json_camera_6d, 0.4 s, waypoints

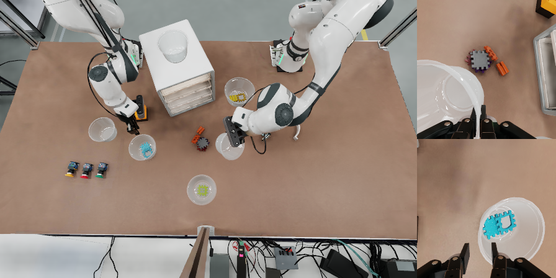R -365 -45 987, 9 55 83, 25 80 -55, 34. L 96 -31 910, -39 12 91, -33 -94 -2, 7. Camera 1050, -2 -31 -95
{"right": {"position": [-0.365, -0.045, 0.987], "rotation": [0.965, -0.254, 0.063, 0.246, 0.797, -0.552], "gripper": 0.034}, "left": {"position": [0.096, -0.031, 0.910], "rotation": [-0.859, 0.307, -0.409, -0.329, -0.944, -0.018], "gripper": 0.007}}

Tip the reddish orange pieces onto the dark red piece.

{"right": {"position": [-0.365, -0.045, 0.987], "rotation": [0.965, -0.256, 0.066, 0.249, 0.796, -0.552], "gripper": 0.034}, "left": {"position": [0.156, -0.003, 0.931], "rotation": [-0.930, 0.266, -0.253, -0.335, -0.897, 0.288], "gripper": 0.007}}
